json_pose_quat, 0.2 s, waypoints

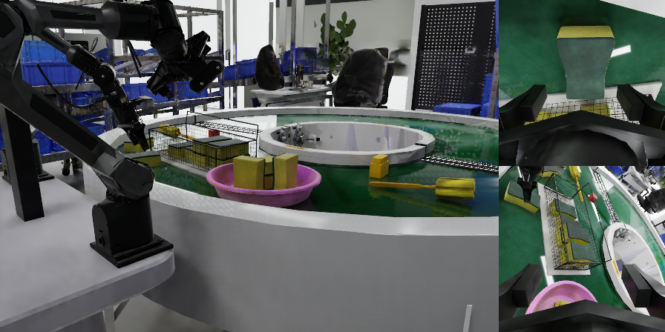R 218 -160 279, 61 66 -44, 71 -21 67, 85. L 283 183 71, 36 -8 -93, 20 98 -1, 84. Camera -315 -960 327, 65 72 -25, 74 -67 0
{"right": {"position": [0.218, -0.160, 0.279], "rotation": [0.004, 0.569, 0.630, 0.529], "gripper": 0.085}, "left": {"position": [0.283, 0.183, 0.071], "rotation": [0.189, 0.096, 0.977, -0.025], "gripper": 0.084}}

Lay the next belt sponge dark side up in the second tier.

{"right": {"position": [0.219, -0.160, 0.279]}, "left": {"position": [0.280, 0.187, 0.065], "rotation": [0.173, 0.093, 0.980, -0.017], "gripper": 0.085}}
